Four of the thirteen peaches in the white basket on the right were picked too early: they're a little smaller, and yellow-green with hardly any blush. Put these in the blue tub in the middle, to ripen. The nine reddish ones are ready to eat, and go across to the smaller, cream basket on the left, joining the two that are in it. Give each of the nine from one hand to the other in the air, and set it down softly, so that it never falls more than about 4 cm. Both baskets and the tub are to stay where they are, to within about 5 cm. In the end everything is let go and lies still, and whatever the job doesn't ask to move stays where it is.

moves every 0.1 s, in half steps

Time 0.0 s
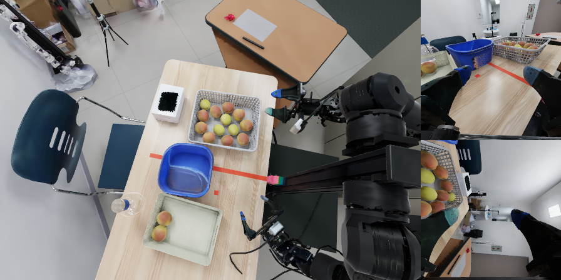C572 R548644333401507515494400506094e640616300 L537685250442496582581507558094e590640203

R493510504493506495474
R485518507486510491475
R467528511473518485486e492524522
R458536515464526481500e484538530
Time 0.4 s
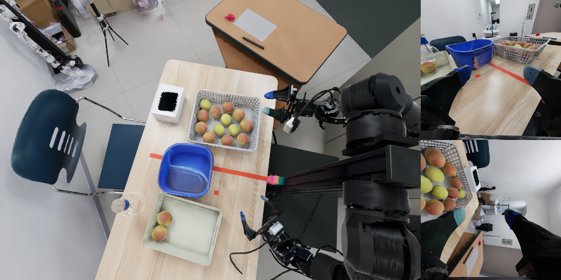C572 R545651336405521525485404522069e638620302 L537685250442496582581507558094e590640203

R451538510462526481500
R450538514462526481500
R448538517460528482500e443574520
R448538517459530480500e429576522
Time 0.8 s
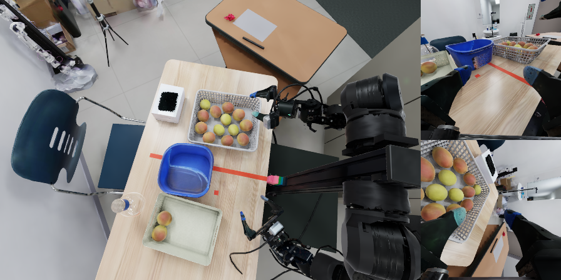C572 R536661340418545534477418553069e629633305 L537685250442496582581507558094e590640203

R446540515461526479500
R446540517461528479500
R449544518459530480500
R449544520459532480500e385544509
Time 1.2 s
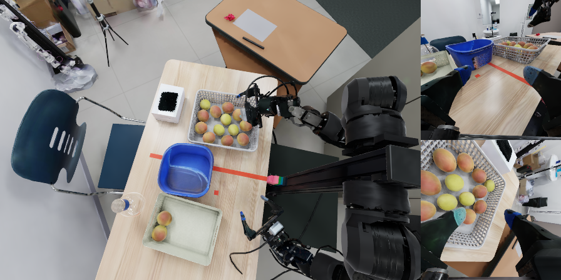C572 R526671343434568533479442579069e608646304 L537685250442496582581507558094e590640203

R451546522457532478500e386530523
R451546522460530475500
R451546522461530477500
R450550514457530478500e395492533
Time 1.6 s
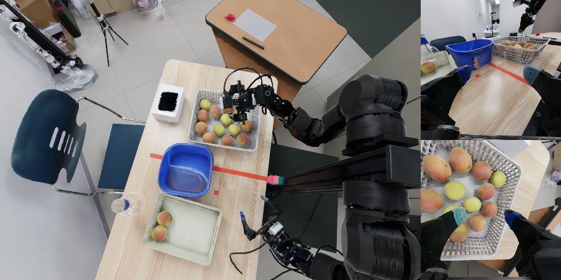C572 R517681347454586522491471595069e585649308 L537685250442496582581507558094e590640203

R456548515459528478500e414484548
R463542520467524478500
R474530511476518484500
R483520507484512489500
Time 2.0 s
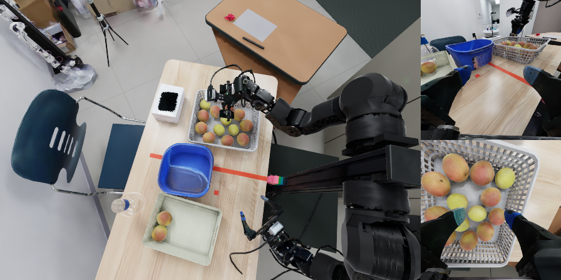C572 R510688349468594509503492600069e571646315 L537685250442496582581507558094e590640203

R495510505491506494500e493492528
R499502504e507498523
R505502503
R504504497
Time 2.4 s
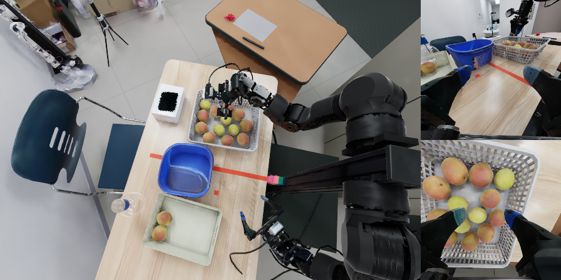C572 R508688350469595507506495600069e570645318 L537685250442496582581507558094e590640203

hold
R502504500
R502504500
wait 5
R500518502504506501500
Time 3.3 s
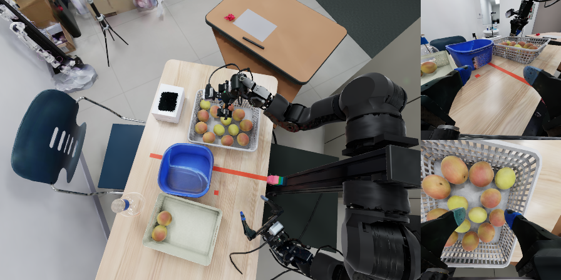C572 R509689350469595508507494600069e570645318 L537685250442496582581507558094e590640203

R501534504506514501500
R497558505505516497500
R485570507506516499500
R485566505505514497500
